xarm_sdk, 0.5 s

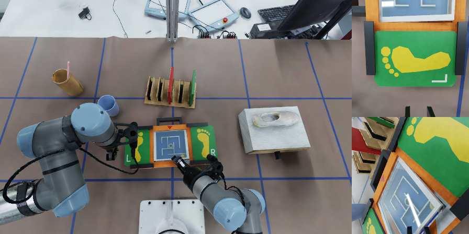R 274 -20 88, 54 46 -71, -54 -46 -71, 20. L 330 218 127, -1 10 -99, -100 -6 0, 28. Camera 191 -3 820, 35 -2 -94, -2 -100 2
right.set_servo_cartesian([273.8, -19.5, 88.0, -135.1, -0.1, -49.5])
right.set_gripper_position(198)
left.set_servo_cartesian([330.4, 217.9, 126.8, 179.8, 6.0, -86.8])
left.set_gripper_position(271)

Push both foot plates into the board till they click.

right.set_servo_cartesian([260.7, -58.6, 150.2, -135.7, -0.1, -45.4])
right.set_gripper_position(272)
left.set_servo_cartesian([330.5, 217.9, 126.9, 179.8, 6.0, -86.8])
